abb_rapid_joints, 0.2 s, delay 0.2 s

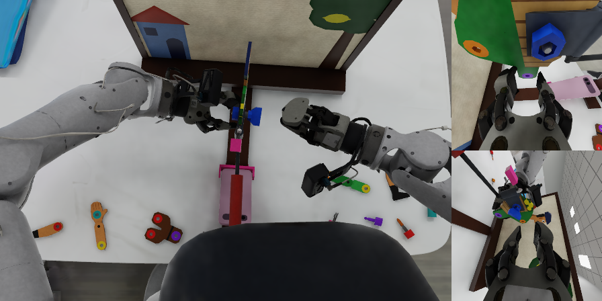R joints -19 -19 -4 -113 -100 7 -23, 390 -80 316, 36 92 -16, 33 4 94, 26. L joints 8 -62 30 -63 44 -40 43, 419 9 200, -11 -94 -31, -99 11 1, 37. Camera 193 31 1072, 17 0 -99, 1 -100 0
T_ROB_R: MoveAbsJ [-18.8,-19.0,-4.1,-113.1,-99.7,7.0,-22.8], vmax, fine, tool0;
T_ROB_R: g_MoveTo 26.5;
T_ROB_L: MoveAbsJ [7.5,-62.3,30.2,-62.8,43.8,-40.4,42.6], vmax, fine, tool0;
T_ROB_L: g_MoveTo 37.1;

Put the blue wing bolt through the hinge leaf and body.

T_ROB_R: MoveAbsJ [-20.2,-23.7,-5.0,-105.0,-113.9,20.2,-27.8], vmax, fine, tool0;
T_ROB_R: g_MoveTo 25.6;
T_ROB_L: g_MoveTo 0.0;
